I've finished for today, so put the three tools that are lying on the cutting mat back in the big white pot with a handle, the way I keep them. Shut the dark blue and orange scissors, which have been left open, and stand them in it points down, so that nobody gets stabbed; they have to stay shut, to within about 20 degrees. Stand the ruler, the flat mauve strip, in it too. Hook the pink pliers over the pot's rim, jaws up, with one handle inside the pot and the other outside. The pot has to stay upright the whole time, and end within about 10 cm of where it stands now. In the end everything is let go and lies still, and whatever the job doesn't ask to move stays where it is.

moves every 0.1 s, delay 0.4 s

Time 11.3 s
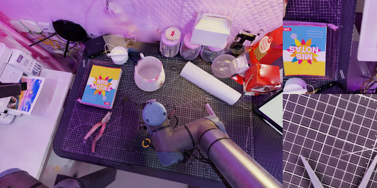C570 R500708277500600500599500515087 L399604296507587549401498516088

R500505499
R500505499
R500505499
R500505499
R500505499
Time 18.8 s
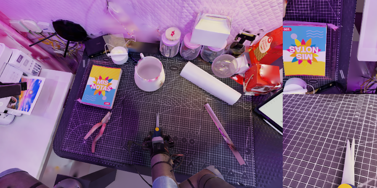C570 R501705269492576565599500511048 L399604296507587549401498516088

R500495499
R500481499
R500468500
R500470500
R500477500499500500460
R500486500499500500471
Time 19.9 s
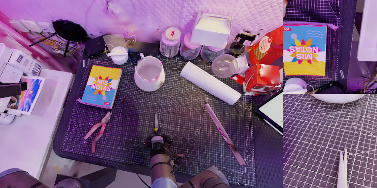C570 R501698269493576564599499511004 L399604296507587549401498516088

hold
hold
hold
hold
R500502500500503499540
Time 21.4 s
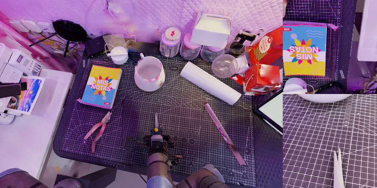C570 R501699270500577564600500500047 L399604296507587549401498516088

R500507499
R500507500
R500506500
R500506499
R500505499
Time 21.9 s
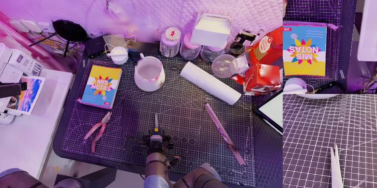C570 R501701270502577564600500497058 L399604296507587549401498516088

R500505499
R500505499
R500505499
R500504499
R500504499
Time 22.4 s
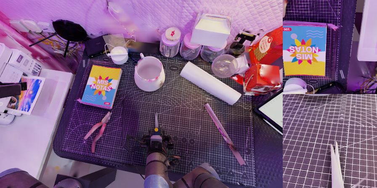C570 R501703270502577564600500497058 L399604296507587549401498516088

R500504499
R500504499
R500504499
R500504499
R500504499500500500460
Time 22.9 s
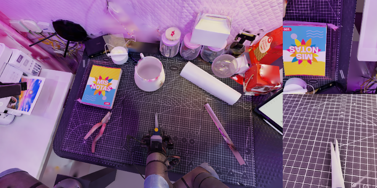C570 R501704270502577564600500497058 L399604296507587549401498516088

R499503499500500500460
R499502499500500500460
R499501500
R500500500500500500460
R500500500500500500460
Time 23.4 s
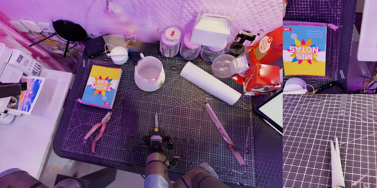C570 R501706270502577564600500497058 L399604296507587549401498516088

R500500499500500500460
R500500499500500500460
hold
hold
hold
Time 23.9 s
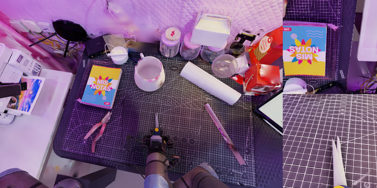C570 R501706270502577564600500497044 L399604296507587549401498516088

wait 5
R500499500
R500498501
R500497501
R500496501
R500495501
R500494501
R500491501
R500488501
R500480500
R500473500
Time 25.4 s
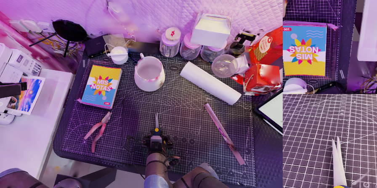C570 R501705270502577564600500497044 L399604296507587549401498516088

R500477500
R500483500
R500490501
R499495501
R499497501
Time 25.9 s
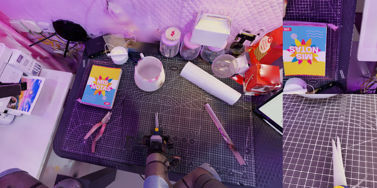C570 R501700270502577564600500497044 L399604296507587549401498516088

hold
hold
hold
R500502500
R500502500
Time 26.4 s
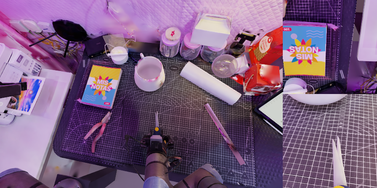C570 R501697270502577564600500497044 L399604296507587549401498516088

R500502500
hold
hold
hold
hold
hold
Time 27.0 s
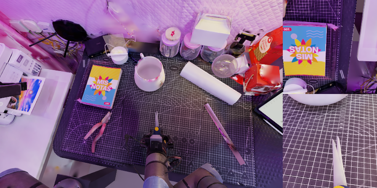C570 R501697270502577564600500497044 L399604296507587549401498516088

R500494500
R500489500500501500490
R500479502498505503490
R500471505497509506490
R499464509495515510490
R499460513493519514490
R499458517492522516490
R499457520491524518490
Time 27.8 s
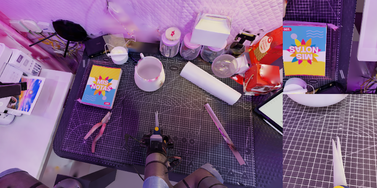C570 R501694270503577563600501495044 L399604296507587549401498516088

R499457524491526518490
R498458526491526519490
R498459528490527519490
R498460529490526519490
R498461530490526519490
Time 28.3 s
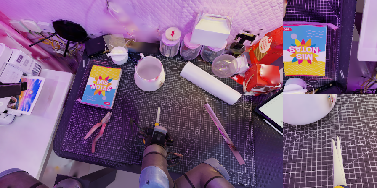C570 R501683274503583556595515473044 L399604296507587549401498516088

R498461532490526518490
R497462533490527518490
R497463534491527518490
R497464534491527519490
R497465535491527519490
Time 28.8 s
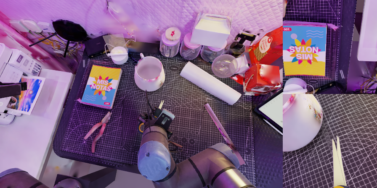C570 R500671283500588547580528447044 L399604296507587549401498516088

R497466536490526519490
R497467536490526519490
R497467537490526519490
R497468537490526518490
R497468538490527518490
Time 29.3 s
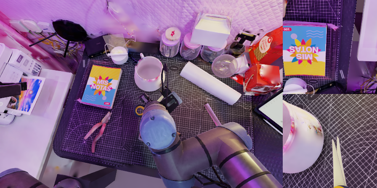C570 R498660293495592539556535425044 L399604296507587549401498516088

R496469538490527518490
R496469538490527519490
R496470539490526519490
R496470539490526519490
R497470539490526519490
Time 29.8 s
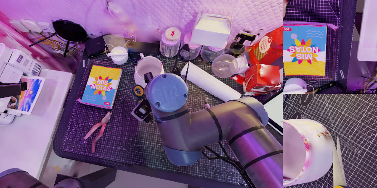C570 R497651304486594532526534410044 L399604296507587549401498516088

R497470540490526519490
R497471540490527518490
R497471540490527518490
R496471541490527518490
R496471541490526519490
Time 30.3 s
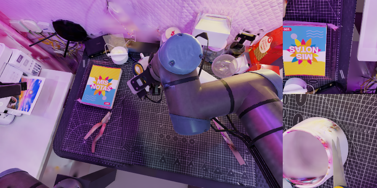C570 R496642316475593527494526404044 L399604296507587549401498516088

R496472541490526519490
R497475537491524517490
R498478532492522516490
R499484523494516511490
R499490514496510507490
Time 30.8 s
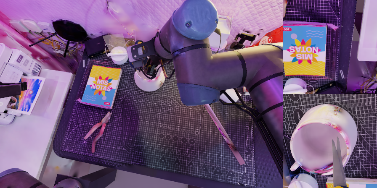C570 R494633328465590526464513408044 L399604296507587549401498516088

R500494508498506504490
R500497504499503502490
R501499502
R501499502
hold
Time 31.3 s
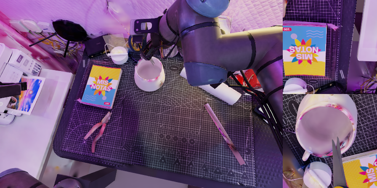C570 R493628336458587527447501415044 L399604296507587549401498516088

hold
hold
hold
hold
hold
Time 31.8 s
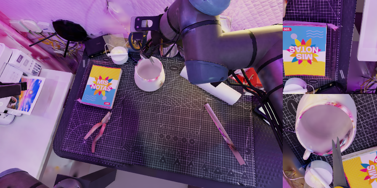C570 R494628336458587527446500416044 L399604296507587549401498516088

R499506502
R496523510501500502490
R492546519502500504490
R488573526503500506490
R485596530504500508490
R484612528505500509490
R484618521506500509490
R485614512506500509490
R488600504505500508490
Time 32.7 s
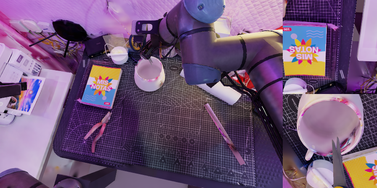C570 R492639342455584529446500416044 L399604296507587549401498516088

R491577499503500506490
R494551497502500504490
R497530497
R498516498
R499509498
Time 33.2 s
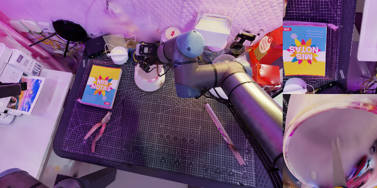C570 R487672347448578534446500416044 L399604296507587549401498516088

R500505498
R500503498
hold
hold
hold
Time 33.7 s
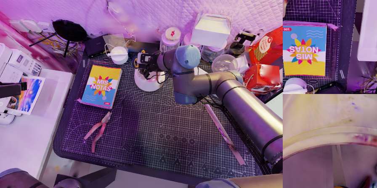C570 R486679347446577535446500416044 L399604296507587549401498516088

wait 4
R500498501
R500498501
R500498501
hold
hold
hold
R500502500
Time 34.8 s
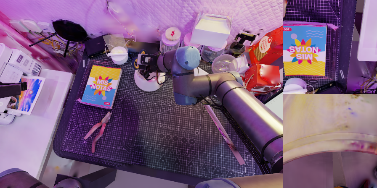C570 R486680346446577534446500416044 L399604296507587549401498516088

R500503500
R500503500
R500504500
R500505500
R500506500
R500507500
R500507499
R500506499
R500507499
R500507499
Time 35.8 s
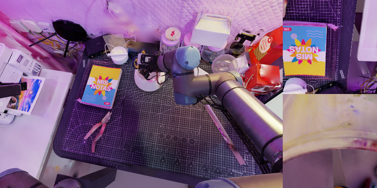C570 R486680347446577535446500416043 L399604296507587549401498516088

R500507499
R500507499
R500507499
R500507499
R500507498
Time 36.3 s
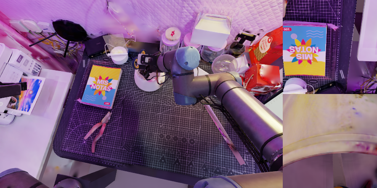C570 R486681347446577535446500416043 L399604296507587549401498516088

R500500500
hold
R500499500
R500498500
R500497500
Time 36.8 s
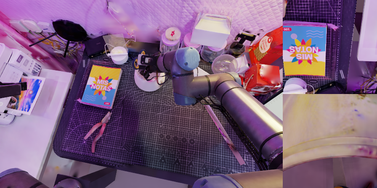C570 R486681347446576535446501416043 L399604296507587549401498516088

R500496500
R500496500
R500497501
R500498500
R500500498
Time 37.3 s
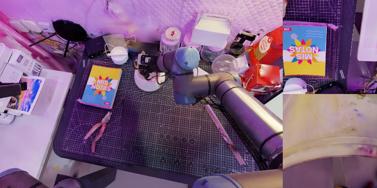C570 R486681347446577535446500416043 L399604296507587549401498516088

R500501497
R500502497
R500502498
R500502498
hold
hold
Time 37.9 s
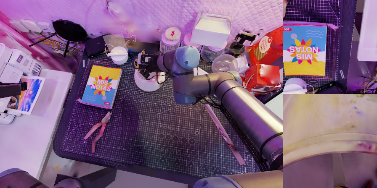C570 R486681347446577535446500416043 L399604296507587549401498516088

hold
R500500500500500500514
R500500500500500500512
R500500500500500500512
R500500500500500500512
R500500500500500500512
hold
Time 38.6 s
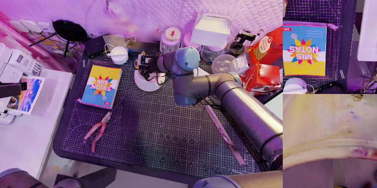C570 R486681346446577535446500416043 L399604296507587549401498516088

hold
hold
hold
hold
hold
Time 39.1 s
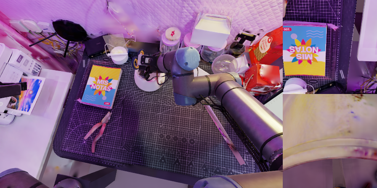C570 R486681346446577535446500416055 L399604296507587549401498516088

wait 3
R504496498
R508492496
R512483494
R514476492
R521461487
R527447482
R527437482499500498481
R525431483497500496481
R521428485496500494481
R519426488495500492490
